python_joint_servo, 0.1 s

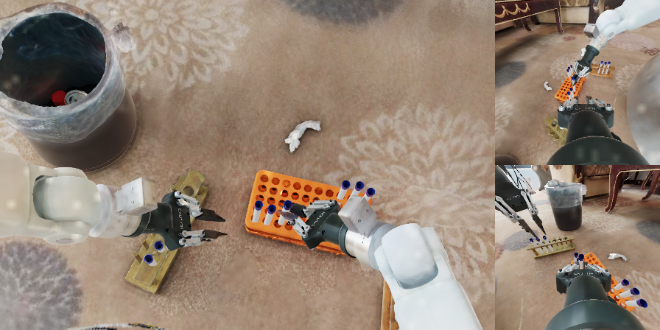R joints -46 70 -9 70 1 -13 -39, 446 30 127, 25 70 -66, 92 -38 -5, 12. L joints -7 -30 94 -103 -52 -3 -1, 358 120 210, 31 -62 -72, -90 -43 -2, 24. Camera 87 -15 1212, 36 12 -92, 31 -95 0
right.servo_j([-0.800, 1.227, -0.160, 1.222, 0.015, -0.229, -0.686])
right.gripper.move(0.012)
left.servo_j([-0.116, -0.516, 1.649, -1.795, -0.916, -0.046, -0.016])
left.gripper.move(0.024)

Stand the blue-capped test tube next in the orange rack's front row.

right.servo_j([-0.799, 1.232, -0.161, 1.215, 0.013, -0.225, -0.681])
right.gripper.move(0.000)
left.servo_j([-0.092, -0.499, 1.652, -1.791, -0.928, -0.080, -0.029])
left.gripper.move(0.025)
